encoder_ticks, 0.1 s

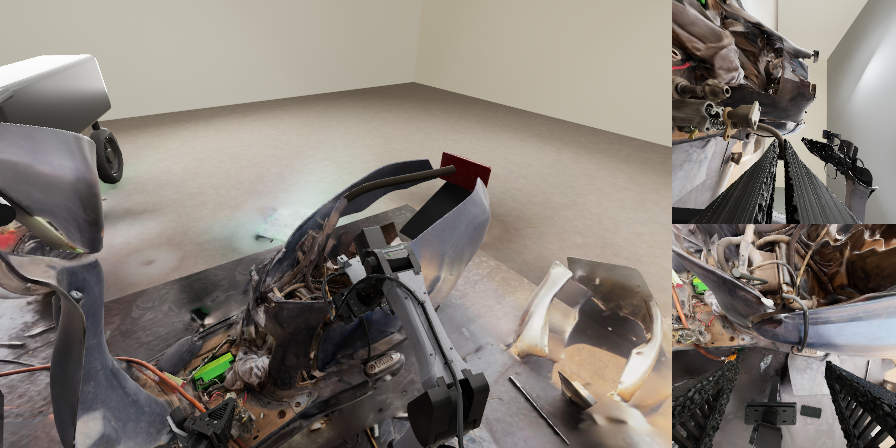R joints -13 77 99 -85 -6 -13, 272 -243 305, 45 0 -89, 1 -100 0, 92. L joints 5 73 10 61 57 -94, 282 79 179, 60 -80 -1, 8 5 99, 9. Camera -206 107 920, 72 -44 -54, -52 -85 0
1899,2928,3173,1079,1980,1905,92,2110,2873,2164,2741,2701,975,9

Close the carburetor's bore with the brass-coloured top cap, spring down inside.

1899,2928,3173,1079,1980,1905,92,2118,2909,2152,2799,2707,979,0
